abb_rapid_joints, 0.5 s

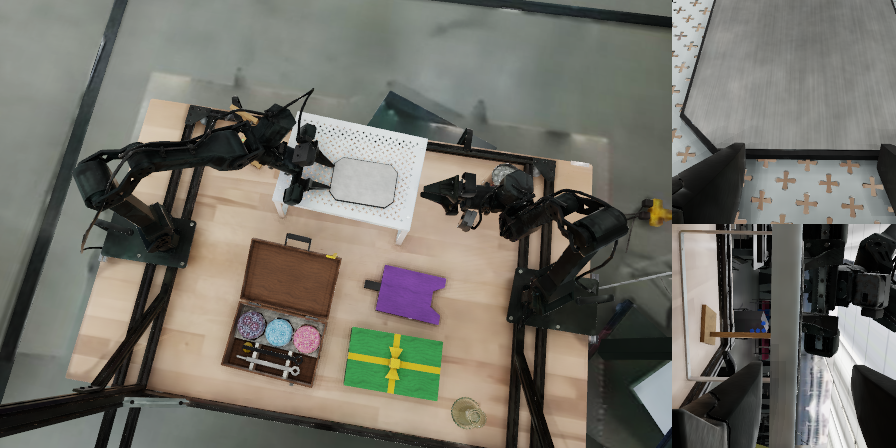R joints -55 104 21 84 -58 -90, 187 -155 158, -6 100 0, 0 0 100, 34. L joints 39 90 51 -2 31 25, 185 79 164, -1 -84 -54, -100 1 0, 50. Camera -198 -5 1147, 27 4 -96, 16 -99 0
T_ROB_R: MoveAbsJ [-55.0,104.4,21.3,84.2,-57.7,-89.8], vmax, fine, tool0;
T_ROB_R: g_MoveTo 33.8;
T_ROB_L: MoveAbsJ [39.2,89.7,51.3,-2.1,31.3,24.6], vmax, fine, tool0;
T_ROB_L: g_MoveTo 49.8;

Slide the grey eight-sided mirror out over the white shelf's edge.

T_ROB_R: g_MoveTo 33.7;
T_ROB_L: MoveAbsJ [33.6,96.9,58.4,0.6,25.7,19.6], vmax, fine, tool0;
